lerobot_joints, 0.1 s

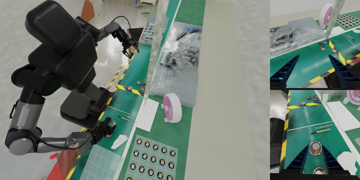R joints -4 -63 29 -99 76 -44 8, 285 -192 53, 18 69 -71, 97 -24 1, 44. L joints 30 24 54 -123 -87 -79 -38, 240 414 233, 75 -30 -59, -38 -92 0, 101. Camera 526 -336 962, -18 47 -86, 94 35 0
{"right_j1.pos": -4.4, "right_j2.pos": -63.5, "right_j3.pos": 29.4, "right_j4.pos": -99.1, "right_j5.pos": 75.9, "right_j6.pos": -43.8, "right_j7.pos": 8.1, "right_grip.pos": 43, "left_j1.pos": 30.0, "left_j2.pos": 24.3, "left_j3.pos": 54.3, "left_j4.pos": -123.3, "left_j5.pos": -87.4, "left_j6.pos": -78.9, "left_j7.pos": -38.0, "left_grip.pos": 100}

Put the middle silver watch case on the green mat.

{"right_j1.pos": -1.9, "right_j2.pos": -60.8, "right_j3.pos": 25.6, "right_j4.pos": -93.2, "right_j5.pos": 74.1, "right_j6.pos": -47.6, "right_j7.pos": 1.6, "right_grip.pos": 0, "left_j1.pos": 30.0, "left_j2.pos": 24.3, "left_j3.pos": 54.3, "left_j4.pos": -123.3, "left_j5.pos": -87.4, "left_j6.pos": -78.9, "left_j7.pos": -38.0, "left_grip.pos": 100}
